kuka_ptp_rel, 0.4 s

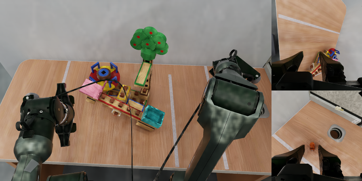R joints -21 109 -67 -32 33 58, 382 -355 46, 29 -39 -87, -81 -59 0, 39. L joints 9 49 -34 -1 51 -90, 193 186 142, 46 8 -88, 87 16 47, 50. Camera -112 -31 712, 58 3 -81, 6 -100 0

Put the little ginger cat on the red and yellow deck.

R: PTP_REL {A1 -0.48, A2 1.41, A3 -0.33, A4 -0.72, A5 -1.10, A6 0.50}
R: GRIP(38.6)
L: GRIP(50.1)
